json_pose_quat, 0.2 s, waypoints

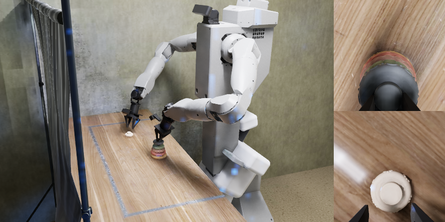R 489 -299 61, 33 28 -90, 65 -76 1, 39. L 406 44 112, 21 -38 -90, -87 -49 0, 26. Camera 951 1708 915, -31 -89 -34, -94 33 0
{"right": {"position": [0.489, -0.299, 0.061], "rotation": [0.075, -0.914, -0.339, -0.211], "gripper": 0.039}, "left": {"position": [0.406, 0.044, 0.112], "rotation": [0.112, 0.841, -0.493, 0.194], "gripper": 0.026}}

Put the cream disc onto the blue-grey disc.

{"right": {"gripper": 0.040}, "left": {"position": [0.405, 0.044, 0.108], "rotation": [0.114, 0.841, -0.493, 0.192], "gripper": 0.000}}
